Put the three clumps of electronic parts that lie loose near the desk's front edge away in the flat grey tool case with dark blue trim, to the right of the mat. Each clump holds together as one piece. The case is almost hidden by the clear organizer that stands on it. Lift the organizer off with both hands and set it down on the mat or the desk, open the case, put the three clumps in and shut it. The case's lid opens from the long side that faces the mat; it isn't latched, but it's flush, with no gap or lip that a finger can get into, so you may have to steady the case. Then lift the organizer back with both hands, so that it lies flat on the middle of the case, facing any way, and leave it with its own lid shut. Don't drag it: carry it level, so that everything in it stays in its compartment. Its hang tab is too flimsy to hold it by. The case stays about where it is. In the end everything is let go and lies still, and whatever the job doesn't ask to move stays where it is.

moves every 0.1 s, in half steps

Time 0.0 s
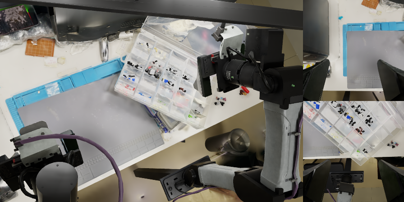C568 R588658308482588543591499541087 L482656261464555576591500542087

R509508499500506500493 L519508524500506500493
R518516498502514501493 L535514548500514500493
R524522498502518501495 L551520569500518500495
R522508498506518502500 L537510559504514501500
R523500500510518502492 L539510566506514500493
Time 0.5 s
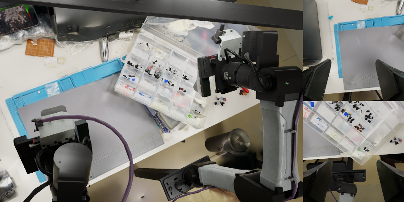C568 R590663308484590541594501535079 L489661268472559576594502533079

R526502499512520502493 L540506569508514501493
R531510497510524502495 L551502579511518500495
R526504499510520502500 L541500567508514501500
R525504503511520500492 L542498570509516499492
R526506504511520500493 L549494574511518500493
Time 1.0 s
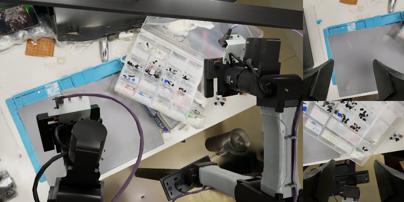C568 R594666307488589544597501525068 L496666278478561576597503525069

R532512501508524501500 L559492587513522501495
R527504502508520501500 L551484575513520499500
R525504501511520500492 L550478577516522498492
R527506502511520500492 L553474580516522498493
R530512499509524499495 L564478591516526498500
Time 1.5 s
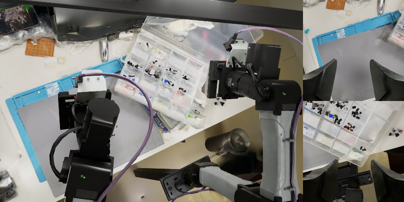C568 R598670307493589545599501513059 L505670290486562577599504515060

R527504502509520499500 L557480575513524499500
R526506504509520499493 L556484573511524498492
R529508502511520500493 L558480578514524497492
R532512499511524500495 L568482590514526497495
R526504499509520499500 L558484573511524498500
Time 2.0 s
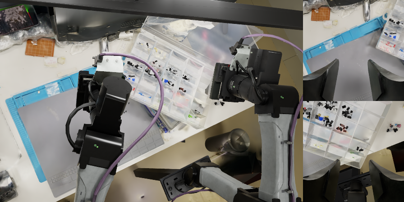C568 R603675306498589546600501502052 L514674303495562578600504504052

R525502503511520500492 L558486573511524498493
R528506504511520500493 L559484576511526498493
R534512500509524499500 L569486588512528496495
R528506500509520499500 L560488572512524496500
R525506503509520499492 L561494570510524497492
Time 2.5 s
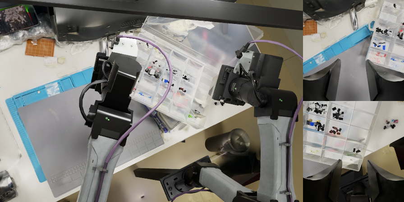C568 R607678306503588547600502490044 L522677314504563578600503492044

R527508502509520499492 L564492574510526497493
R532514501509524499495 L572490587511528498500
R527508502510520497500 L561494566510524497500
R528510504510520497493 L559500563507524498493
R530514505511522498493 L562500568507526498493
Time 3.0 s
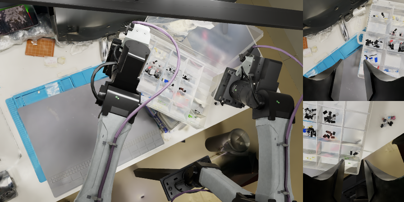C568 R611683306508588547598503480034 L531679327513561578598503481034

R535522505509524499495 L569502582507528498495
R528514504510520497500 L558510556503524499500
R524516511510516497500 L553530546498522499500
R520518514510512497500 L546538541496520500500
R521524512510512497500 L546536548498518499500
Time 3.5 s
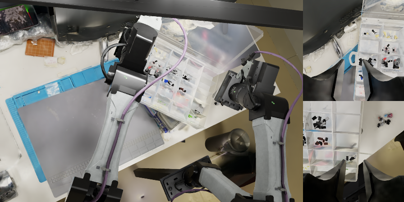C568 R615689306512588546595503470031 L539682340521559578596503472032

R519514512510510497500 L540534535497516501500
R514510514510508497500 L532536523497512501500
R513506516510506497500 L527528519498510499500
R512510513508504497500 L524524520500510500500
R511510511506504496500 L524524522501508498500
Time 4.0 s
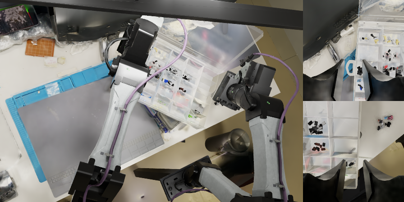C568 R616693308513587548595504468031 L541688344523561576595503469032

R510508508506504496500 L523524517501508498500
R510506508505504498500 L521520517501508498500
R510508508505504498500 L523516519503508499500
R510508508505504498500 L522512521505508498500
R508508507 L523512519505508498500
